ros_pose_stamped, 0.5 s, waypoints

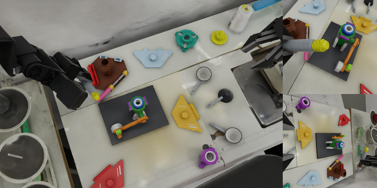R 318 -322 246, 6 70 -71, 100 -9 0, 43. L 459 85 159, -1 -40 -92, -39 85 -36, 20. Camera 148 47 799, 32 -14 -94, -39 -92 0
right_pose: {position: {x: 0.3180, y: -0.3219, z: 0.2462}, orientation: {x: -0.682, y: -0.623, z: -0.281, w: 0.259}}
right_gripper: {position: 0.0430}
left_pose: {position: {x: 0.4590, y: 0.0853, z: 0.1594}, orientation: {x: 0.195, y: -0.960, z: 0.197, w: 0.047}}
left_gripper: {position: 0.0198}

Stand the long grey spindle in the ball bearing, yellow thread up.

right_pose: {position: {x: 0.3184, y: -0.3221, z: 0.2463}, orientation: {x: -0.683, y: -0.622, z: -0.281, w: 0.259}}
right_gripper: {position: 0.0441}
left_pose: {position: {x: 0.4171, y: 0.0380, z: 0.2194}, orientation: {x: 0.399, y: -0.833, z: 0.313, w: 0.220}}
left_gripper: {position: 0.0000}
